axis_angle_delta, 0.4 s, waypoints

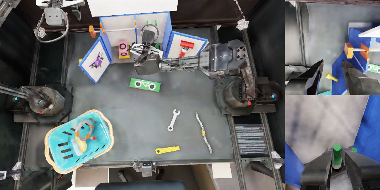R 276 -45 113, 86 -28 -42, -31 -95 0, 9. L 275 264 293, 0 -1 -100, 4 -100 1, 32. Camera -182 14 814, 25 -1 -97, -5 -100 -1

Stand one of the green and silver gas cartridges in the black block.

right position: 0.0 -0.1 -1.2; rotation: 0.98 -0.14 -0.11 0.3; gripper: 0.0
left position: 0.0 0.0 0.0; rotation: -0.62 0.70 0.35 0.1; gripper: 3.3
